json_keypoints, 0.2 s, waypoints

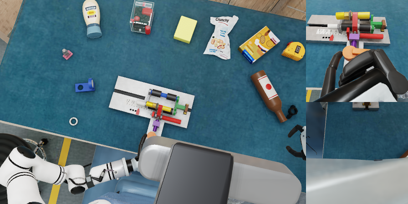R 335 -420 191, 4 57 -82, 100 -6 1, 27, tips -31 80 134, -35 122 134, -30 80 72, -46 83 67, -64 89 60. L 264 8 74, 80 0 -60, 0 -100 -1, 66, tips 36 62 138, 39 141 136, 32 81 71, 49 85 65, 65 90 57. Camera 194 1 1125, 19 4 -98, 20 -98 0
{"right": {"points": [330.4, -489.4, 289.5, 311.9, -419.0, 191.3, 359.0, -421.9, 191.7], "thumb": [-30.7, 80.3, 134.5], "index": [-35.1, 121.9, 133.7], "middle": [-29.5, 80.0, 72.2], "ring": [-46.4, 83.4, 66.5], "little": [-63.7, 88.9, 60.0]}, "left": {"points": [168.6, 7.5, 146.4, 264.3, -35.3, 73.9, 264.6, 50.4, 74.4], "thumb": [35.6, 61.6, 138.1], "index": [39.0, 141.1, 135.6], "middle": [32.0, 80.5, 71.3], "ring": [49.2, 85.4, 65.3], "little": [65.4, 90.0, 57.3]}}

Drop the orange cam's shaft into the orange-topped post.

{"right": {"points": [330.4, -489.5, 289.4, 310.3, -419.0, 191.2, 360.5, -422.0, 191.6], "thumb": [-30.7, 80.7, 134.4], "index": [-35.1, 121.7, 133.6]}, "left": {"points": [168.5, 7.7, 139.4, 264.1, -12.6, 67.0, 264.4, 28.2, 67.3], "thumb": [35.6, 61.1, 138.1], "index": [39.0, 140.4, 135.6], "ring": [49.1, 85.4, 65.2]}}
